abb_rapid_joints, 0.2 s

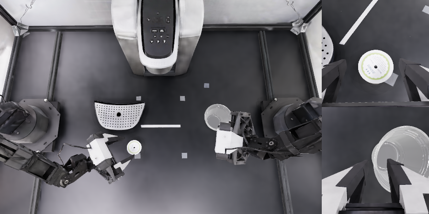R joints 29 -15 54 -44 48 60, -32 -200 101, 34 41 -84, 94 -8 34, 21. L joints -39 6 47 -100 -51 47, -86 112 89, 42 -70 -58, -86 -52 1, 61. Camera -150 -6 785, 28 1 -96, 0 -100 -1
T_ROB_R: MoveAbsJ [29.2,-15.1,54.0,-43.6,47.7,59.6], vmax, fine, tool0;
T_ROB_R: g_MoveTo 21.3;
T_ROB_L: MoveAbsJ [-39.3,5.5,47.0,-99.5,-50.7,47.0], vmax, fine, tool0;
T_ROB_L: g_MoveTo 60.6;

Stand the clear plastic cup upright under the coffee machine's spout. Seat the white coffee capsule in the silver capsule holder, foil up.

T_ROB_R: MoveAbsJ [29.3,-15.1,54.0,-43.6,47.7,59.6], vmax, fine, tool0;
T_ROB_R: g_MoveTo 22.3;
T_ROB_L: MoveAbsJ [-39.5,5.9,46.7,-98.9,-50.9,47.2], vmax, fine, tool0;
T_ROB_L: g_MoveTo 61.0;
